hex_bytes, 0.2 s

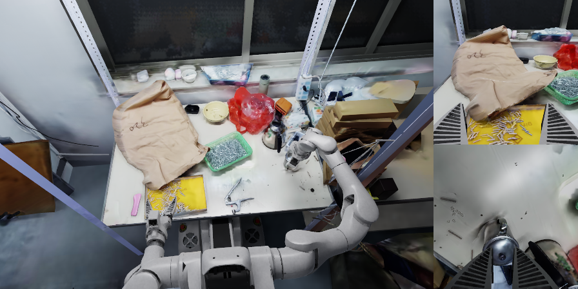R 369 1216 734, 3 94 33, -83 -16 53, 30. L -289 1157 479, -8 37 92, 100 1 8, 119. Camera 1378, -2 83 56, 100 3 0

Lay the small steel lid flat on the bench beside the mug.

7B97F483684A832764BD080080080080080080002E
